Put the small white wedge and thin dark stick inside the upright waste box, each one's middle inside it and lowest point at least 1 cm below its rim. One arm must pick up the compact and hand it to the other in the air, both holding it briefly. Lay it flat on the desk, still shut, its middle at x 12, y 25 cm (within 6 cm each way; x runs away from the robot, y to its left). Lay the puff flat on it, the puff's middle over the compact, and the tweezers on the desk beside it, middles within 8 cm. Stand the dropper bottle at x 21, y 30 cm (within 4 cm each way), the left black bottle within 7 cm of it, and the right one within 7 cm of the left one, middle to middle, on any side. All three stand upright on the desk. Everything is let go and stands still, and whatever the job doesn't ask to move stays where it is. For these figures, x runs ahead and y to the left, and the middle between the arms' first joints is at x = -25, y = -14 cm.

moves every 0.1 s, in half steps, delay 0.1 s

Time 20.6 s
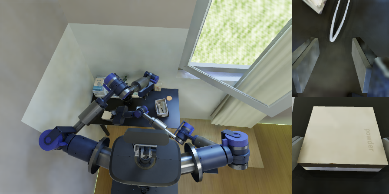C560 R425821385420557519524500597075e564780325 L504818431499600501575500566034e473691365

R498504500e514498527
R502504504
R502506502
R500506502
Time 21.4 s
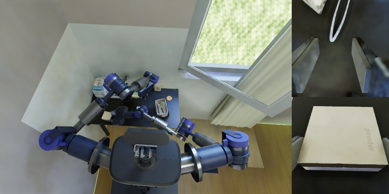C560 R425822385420557519524500597075e567780331 L504818431499600501575500566034e473691365

R500504502
R500500500
hold
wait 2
R500500500500500500515
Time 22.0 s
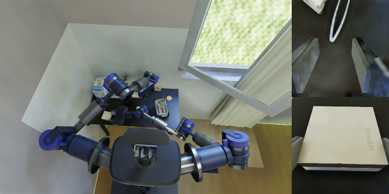C560 R425822385420556519524500597075e567779331 L504818431499600501575500566034e473691365

R500500500500500500515
R500500500500500500506
hold
hold
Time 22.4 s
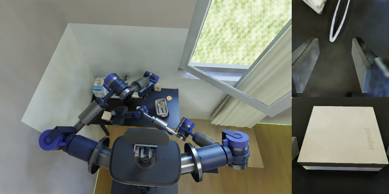C560 R425822385420557519524500597089e567780331 L504818431499600501575500566034e473692365

hold
L498514504502500500500
L495530508
L494538506
L496540504
L498524500
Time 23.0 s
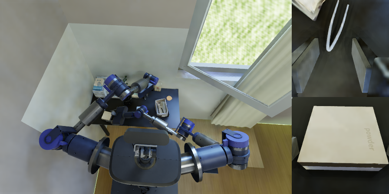C560 R425822385420557519524500597089e567780331 L504823433499600502575499566034e473696366

L498508500e508512493
Le508506493
hold
hold
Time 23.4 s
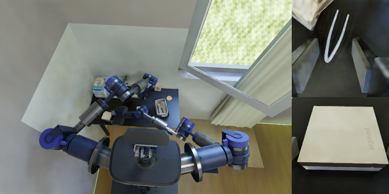C560 R425822385420557519524500597089e567780331 L502825434499600503575499566034e473699366

L502502498
L500504498
L500504500
L500504500
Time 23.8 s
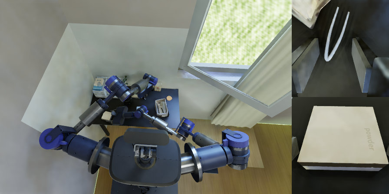C560 R425822385420557519524500597089e567780331 L503825434499600502575499566034e473699366

L500506500
L500500500
L500500500
hold
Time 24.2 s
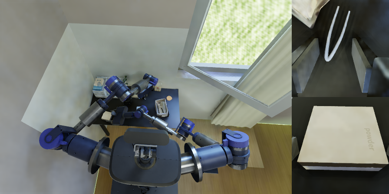C560 R425822385420557519524500597089e567780331 L503826434499600502575500566034e473699366

hold
L500502500500500500474
L500500500500500500474
L500500500500500500491
hold
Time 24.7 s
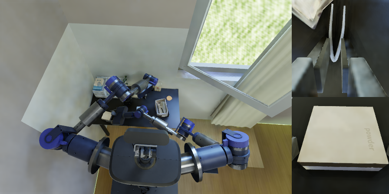C560 R425822385420557519524500597089e567780331 L502826433498600502575500566011e473699366

hold
hold
R504488500 L504488498
R506474500 L506474498
R526450496500500496476 L510442495
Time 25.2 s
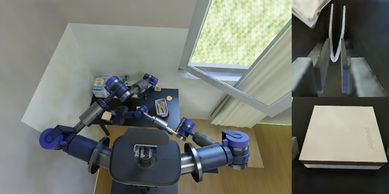C560 R425821385420557519523500597089e568780331 L503825433499600502575500566011e473697366

R544432493498502494476 L512412493
R574424491497504488492e549504539 L515382491
R597420487497504480500e554496550 L515366487
R616430498499502480500 L505360488502496500500
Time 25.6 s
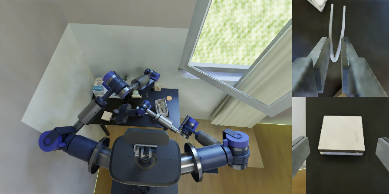C560 R437807382425563519525501597067e575781336 L506806431499600502575500566011e472683363

R624444502497502484500 L493362486502492500500
R635476511497502488500 L459388487500486500500
R637492515499502492500 L431414485500480500500
R640506529498502494500 L397450483500474500500e485426461
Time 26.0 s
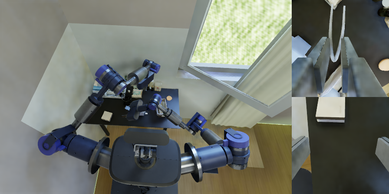C560 R464797383432571519526500596067e590782343 L501780427498600502570500571011e470663356

R635506539 L374476480500468500500e482436467
R632502555500502496500 L368502471502464500500
R628494561e580500505 L375520458502464498500
R623486572500502496500e569492509 L388542445500466500500
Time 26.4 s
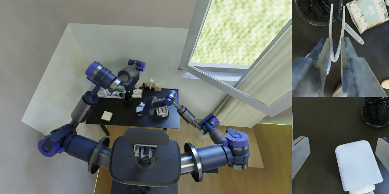C560 R491797392434573519527500596067e611784344 L475778421498600501551500586011e466650350

R619486574498502496500 L397558437500466500500
R614480578498502496500 L403574436500470500500
R612476585 L408584442498476500500e463500547
R612474587500502496500 L411594456498484500500e451514573
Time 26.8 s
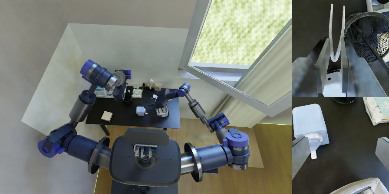C560 R516794407436575518528500596067e625781348 L453791410498600502530499595011e462647352

R612476585500502494500 L410602468500490500500
R612484585498502494500e536468526 L414602478500494500500
R612490585497502492500e532468524 L421600485
R599510567497504490500 L447584490
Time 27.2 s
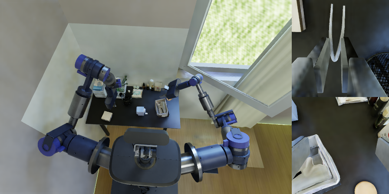C560 R539791425440578518528500596067e634774353 L435812404498600502525499597011e451653369

R586526556497504488500 L469568490
R554556528495504484500 L488546495
R526576504493504482500 L498532498
R509590487493502482500 L500516498
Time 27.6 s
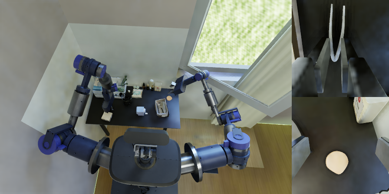C560 R555798435448584517531499595067e639770356 L429824403498600501524499597011e444662379

R503592484495502484500 L500504498
R500500500500500500500 L500500500
R500500500500500500500 L500500500
R500516500
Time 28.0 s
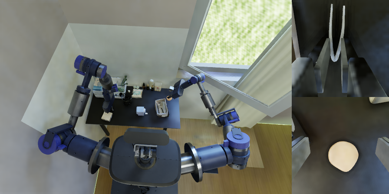C560 R555809433454587515532500595067e637772354 L429825403498600501524499597011e444663380

R500518494
hold
hold
L500500500500500500513
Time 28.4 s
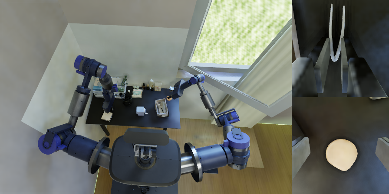C560 R556812433456588515532500595067e637772354 L429825403498600501524499597011e444663380

L500500500500500500513
L500500500500500500505
hold
hold
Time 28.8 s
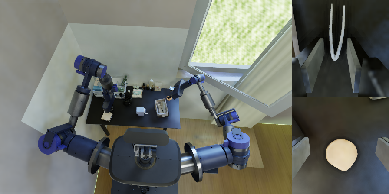C560 R556812433456588515532500595067e637773354 L429825403498600501524499597023e444663380

hold
R500512500
R498526500
R498548500500500498500
R498564498498500496500
R498554498
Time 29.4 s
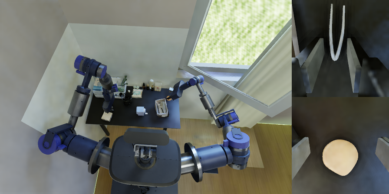C560 R555818433456588515532500595067e637774353 L429825403498600501524499597023e444663380

R498538498
R500520498
R500506500
hold
